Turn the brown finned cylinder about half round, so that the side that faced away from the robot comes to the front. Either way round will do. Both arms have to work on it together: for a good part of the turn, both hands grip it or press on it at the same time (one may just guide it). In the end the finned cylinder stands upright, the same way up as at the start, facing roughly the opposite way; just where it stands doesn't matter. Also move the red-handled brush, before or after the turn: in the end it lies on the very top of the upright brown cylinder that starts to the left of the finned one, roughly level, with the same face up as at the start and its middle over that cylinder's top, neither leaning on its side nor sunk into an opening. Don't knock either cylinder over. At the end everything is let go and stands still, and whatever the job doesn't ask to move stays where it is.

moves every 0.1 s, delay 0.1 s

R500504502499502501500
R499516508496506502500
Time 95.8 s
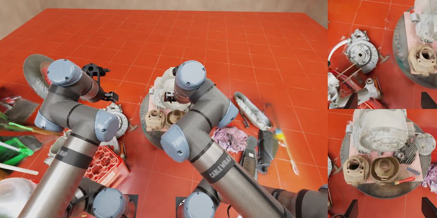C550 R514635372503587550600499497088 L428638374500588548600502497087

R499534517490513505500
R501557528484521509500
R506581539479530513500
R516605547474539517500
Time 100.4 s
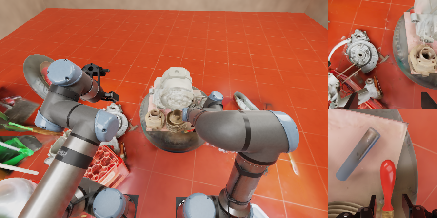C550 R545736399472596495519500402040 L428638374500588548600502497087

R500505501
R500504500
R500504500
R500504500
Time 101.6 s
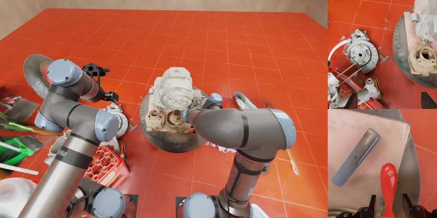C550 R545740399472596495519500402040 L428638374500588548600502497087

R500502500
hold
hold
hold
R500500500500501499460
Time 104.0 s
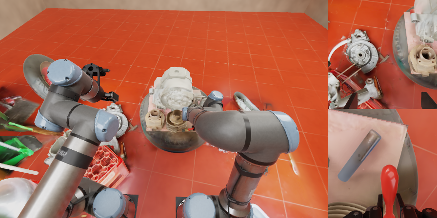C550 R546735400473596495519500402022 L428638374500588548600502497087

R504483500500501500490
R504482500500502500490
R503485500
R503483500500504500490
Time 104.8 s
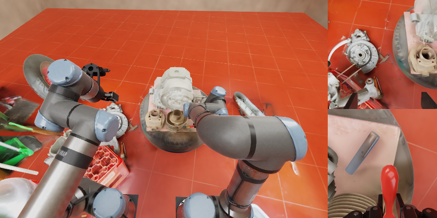C550 R547727400473596496515500401022 L428638374500588548600502497087

R501485500500506501490
R501483500500507501490
R501481499500509501490
R501484499500507500490
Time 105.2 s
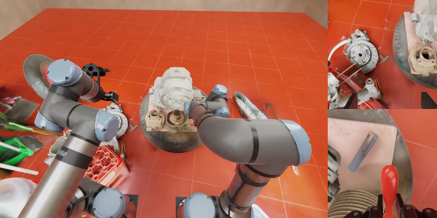C550 R548723400473596497510500401022 L428638374500588548600502497087

R501482499500508500490
R501481500500509500490
R501485500500508500490
R501483500500509500490
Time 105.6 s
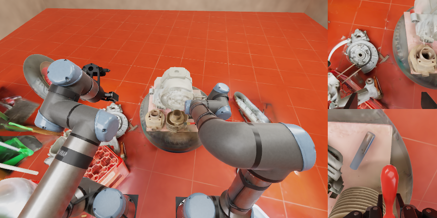C550 R548718400473596499503500400022 L428638374500588548600502497087

R501482500500509500490
R501485500500508500490
R501483500500508500490
R501481500500509500490
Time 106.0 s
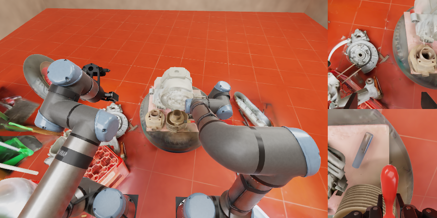C550 R548714400473596501496500400022 L428638374500588548600502497087

R501485500500508500490
R501483499500509500490
R501481499500509500490
R501485499500508500490
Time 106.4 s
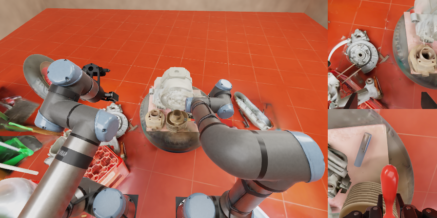C550 R548710400473596503490500401022 L428638374500588548600502497087

R501483500500508500490
R501481500500509500490
R501485500500507500490
R501489500500506500490
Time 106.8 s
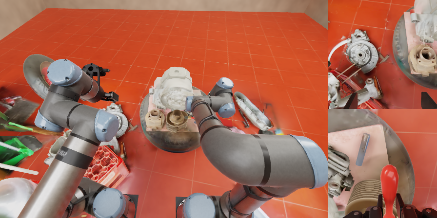C550 R548706400473596505483500402022 L428638374500588548600502497087

R501493500500503500490
R501497500
hold
hold
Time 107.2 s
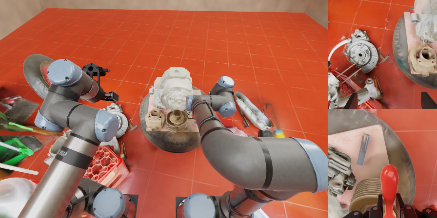C550 R548704400473596506479500402022 L428638374500588548600502497087

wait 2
R488500507
R455501525
R408502546499500499490
R357503560
R373503551
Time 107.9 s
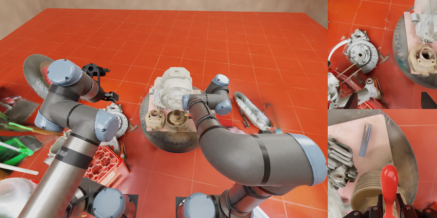C550 R539704405474596506479500402022 L428638374500588548600502497087

R402503535
R386504530
R373504524500500501490
R392504518
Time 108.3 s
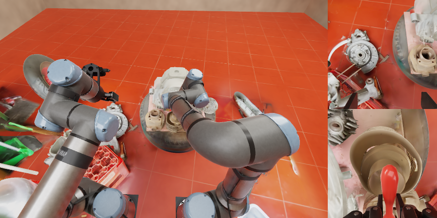C550 R510704415474596506479500402022 L428638374500588548600502497087

R402504512
R435503506
R459502503
R477502501
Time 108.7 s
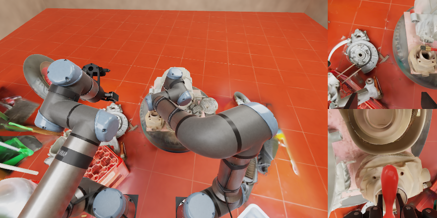C550 R487705417473596506479500402022 L428638374500588548600502497087

R488502501
R494502500
R497502500
hold
